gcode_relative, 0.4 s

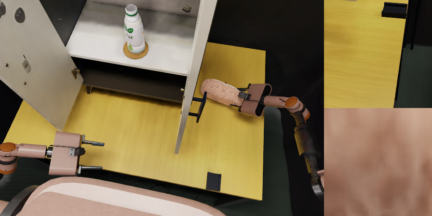R 662 -289 77, 37 53 -76, 93 -23 29, 78. L 235 218 250, 19 -91 -37, -98 -20 0, 78. Camera 68 -43 1132, 41 8 -91, 19 -98 0

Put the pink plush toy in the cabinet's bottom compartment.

T1 G91 G1 X1.9 Y1.0 Z-1.6 A-0.1 B0.6 C0.1 S47.7
T2 G91 G1 X0.0 Y0.0 Z0.0 A0.0 B0.0 C0.0 S78.0
